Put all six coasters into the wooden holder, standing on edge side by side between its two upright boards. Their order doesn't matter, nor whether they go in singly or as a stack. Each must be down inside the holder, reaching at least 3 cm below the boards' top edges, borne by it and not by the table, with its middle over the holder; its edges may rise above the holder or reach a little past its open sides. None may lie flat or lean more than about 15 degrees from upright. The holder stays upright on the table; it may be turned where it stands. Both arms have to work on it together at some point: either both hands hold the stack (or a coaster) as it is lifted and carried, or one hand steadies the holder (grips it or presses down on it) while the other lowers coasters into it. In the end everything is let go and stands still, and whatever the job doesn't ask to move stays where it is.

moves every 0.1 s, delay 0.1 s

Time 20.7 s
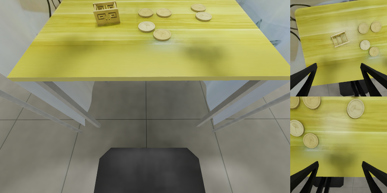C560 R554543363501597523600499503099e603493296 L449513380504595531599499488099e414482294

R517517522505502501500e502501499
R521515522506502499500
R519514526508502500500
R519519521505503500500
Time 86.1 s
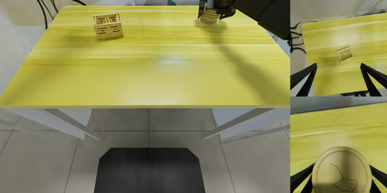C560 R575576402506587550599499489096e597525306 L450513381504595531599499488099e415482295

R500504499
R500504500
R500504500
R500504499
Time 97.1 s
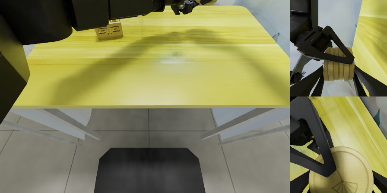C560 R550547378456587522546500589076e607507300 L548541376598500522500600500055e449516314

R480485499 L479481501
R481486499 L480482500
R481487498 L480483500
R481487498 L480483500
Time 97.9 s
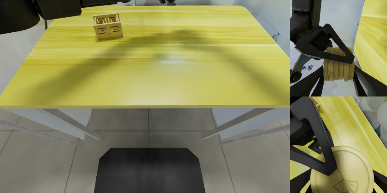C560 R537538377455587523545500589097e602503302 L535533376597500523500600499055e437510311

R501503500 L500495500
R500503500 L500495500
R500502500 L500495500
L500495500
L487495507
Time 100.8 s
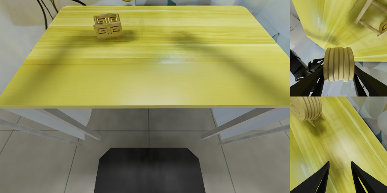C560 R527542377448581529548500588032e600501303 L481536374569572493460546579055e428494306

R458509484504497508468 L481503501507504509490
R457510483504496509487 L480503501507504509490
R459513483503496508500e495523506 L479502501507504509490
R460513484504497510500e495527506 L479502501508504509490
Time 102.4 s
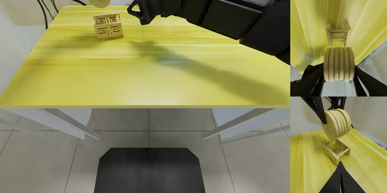C560 R482552364416535542545499589000e591530308 L459540372534593510475499597055e420487300

R491509499499500502500 L499516498
R494510500500500502500 L499514498
R495510502 L498512499
R494510500499500501500 L498512499
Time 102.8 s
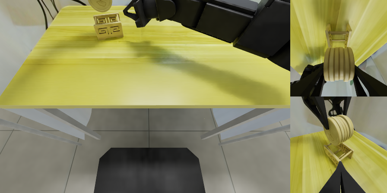C560 R480554365416533543545499589000e589532309 L459542372535593509476499597055e420488300

R493509499500499502500 L498512499
R497508499 L498510498
R500508500 L498508498
R500505499 L498507499
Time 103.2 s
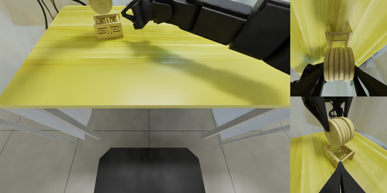C560 R478555365415531543545499589000e588533309 L459544372535593509476500597055e419488300

R500505499 L498507499
R500505499 L498507499
R500505499 L499505499
R500504499 L499503500
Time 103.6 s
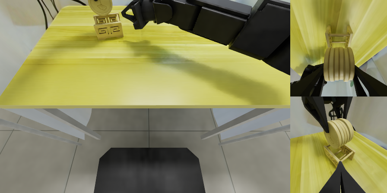C560 R478555365415531543545499589000e588533309 L458545372534594509475500597055e419489300

R500503499
R499502499
R499502499
hold
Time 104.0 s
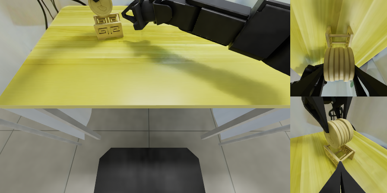C560 R478555365415531543545499589000e588534309 L458545372534594508475500597055e419489300

hold
hold
hold
R494504503 L502502501
R489507506 L504503501501500501490
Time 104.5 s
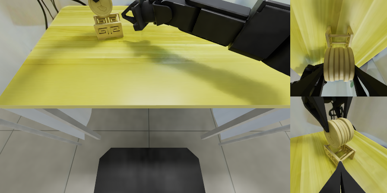C560 R478556365415531543545500589000e586534309 L458546372534594508475500597055e419489300

R488510507 L505504501
R494507505 L506501499
R499507504 L506502499
R501507504 L506502500
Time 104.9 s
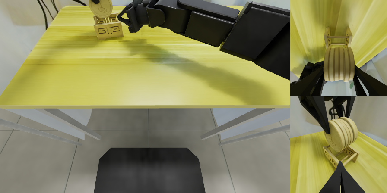C560 R474559367415531542545500590000e583535310 L458547372533594510474499597055e419490301

R499509503 L507502499
R499507502 L507501500
R500506501 L507501499
R501508500 L507502499
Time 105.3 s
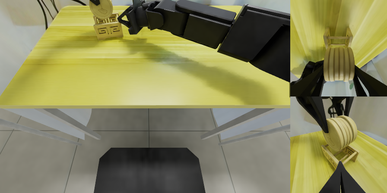C560 R473561367415530543545500590000e582536310 L458548373533594510474499597055e419490301

R501510500 L506502499
R501510500 L506501499
R501510500 L506499499
R501509500 L506498499
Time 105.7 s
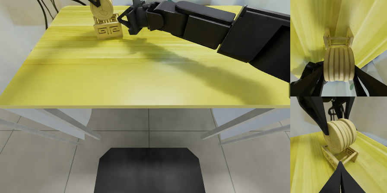C560 R473560367414529543545499590000e582536310 L458549372533594509474499597055e419491301

R501509500 L506498499
R501509500 L506498500
R502509500 L505499500
R502509500 L503499500
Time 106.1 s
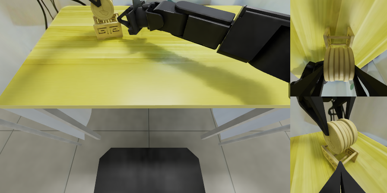C560 R473561367414529543544499590000e582536310 L459549372533594509475499597055e419491301

R502509500
R502509500
R502509500
R502509500
R502509500
R502509500
R502509500 L498501500
R502509500 L497503500
R502509500 L496508500
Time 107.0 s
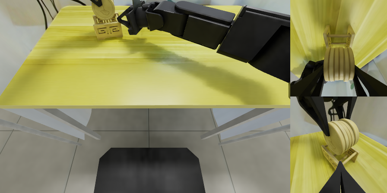C560 R473561367414529543544499590000e582536310 L460549373533594510475499597055e420491301

R502509500 L496512500
R502509500 L496516499
R502509500 L496516500
R502509500 L496513499
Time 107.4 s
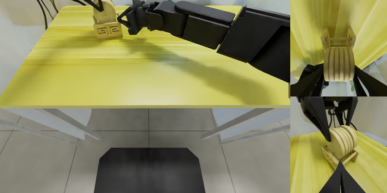C560 R473561367414529543544499590000e582536310 L460555373533594509476499597055e420493302

R502509500 L496510499
R502509500 L496508499
R502509500 L495508499
R502509500 L494508499
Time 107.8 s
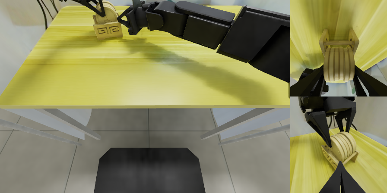C560 R473561367414529543544499590000e582536310 L460557373533594509476499597055e419495302

R502509500 L495509499
R502509500 L496509499
R502509500 L496507499
R502509500 L497504499
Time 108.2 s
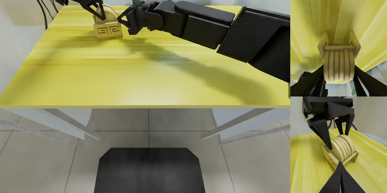C560 R473561367414529543544499590000e582536310 L459560373533594509476499597055e419496303

R502509500 L497502499
R502509500 L497501499
R502509500 L497501499
R502509500 L497501499
R502509500 L497500500
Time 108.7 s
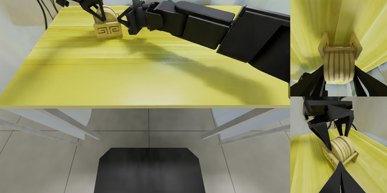C560 R473561367414529543544499590000e582536310 L459561372533594509476499597055e419496303

R502509500 L497500500
R502509500 L498500500
R502509500 L498500500
R502509500
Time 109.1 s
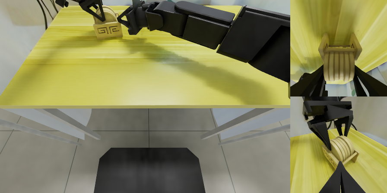C560 R473561367414529543544499590000e582536310 L459561372533594509475499597055e418497302

R502509500
R502509500
R503509500
R503509500 L500500500499500500520
R502509500 L500500500499500500520
R503509500 L501500501500500500514
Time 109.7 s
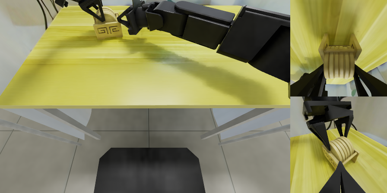C560 R473561367414529543544499590000e582536310 L458560372533594509475499597072e418497302

R502509500
R502509500
R502509500
R503509500
R503509500 L501490500
R502509500 L501480500
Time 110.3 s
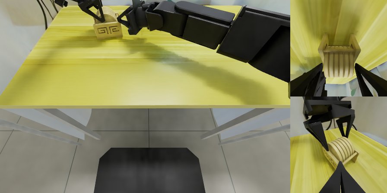C560 R473561367414529543544499590000e582536310 L458560372533594508475500597073e418495302

R503497501 L501468500501500500527
R504486501 L501460499502500500527
R514476496 L500457496502501500515
R522467490 L499457492
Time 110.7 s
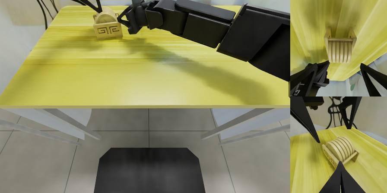C560 R473561366415533542544501590000e583535310 L459547371534594509475500597099e419490300

R525465490502500502540 L498474494
R519466494503500502540 L496490498
R509467493504499503540 L496501498
R507470494504499503540e512496495 L496503498
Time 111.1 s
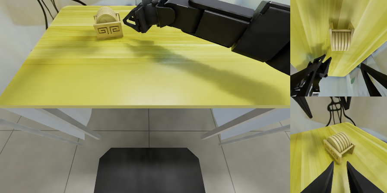C560 R482557363416535542545501589049e591534308 L460539370534593510476499597099e418486299

R508473496504500503540e512497495 L497503498
R509475498503500504540 L496503498
R508482495502499502527 L497502499
R509481496502500502513 L498501499
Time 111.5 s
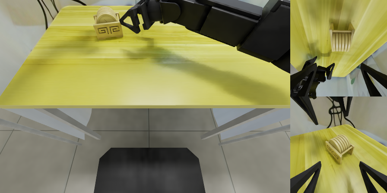C560 R484555362416534542545500589096e593533307 L459540370534594509476499597099e418486298

R508479496502500503500
R505480497503500503500
R503482499503500503500
R501483498502499503500
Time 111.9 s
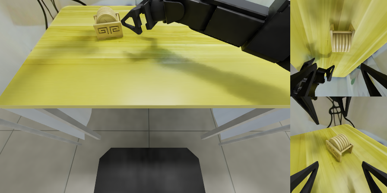C560 R485554361416534542545500589099e595533306 L459540370534594509476499597099e418486298

R502483499502500503500
R502483500502500502500
R502483499502500502500
R501486500
R501491500
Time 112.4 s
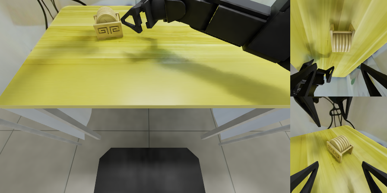C560 R486552361416533542545500589099e595533306 L459540370534594509476499597099e418486298

R501493501
R501494501
R500495501
R500498500
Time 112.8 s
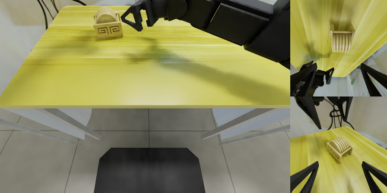C560 R486550361415532543545500589099e596533306 L459540370534594509476499597099e418486298

hold
hold
hold
hold
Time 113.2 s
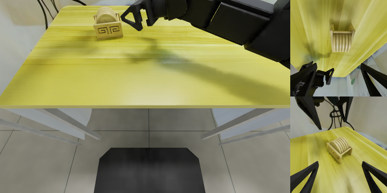C560 R486550361415532543545500589099e596533306 L459540370534594509476499597099e418486298

hold
hold
hold
hold
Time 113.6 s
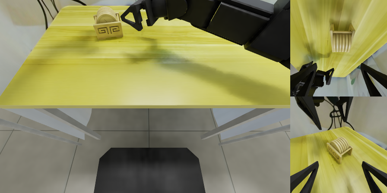C560 R486550361415532543545500589099e596533306 L459540370534594509476499597099e418486298

hold
hold
hold
hold
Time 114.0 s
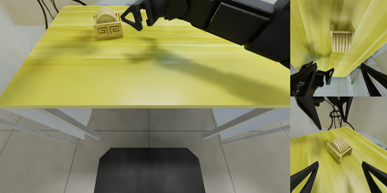C560 R486550361415532543545500589099e596533306 L459540370534594509476499597099e418486298

done
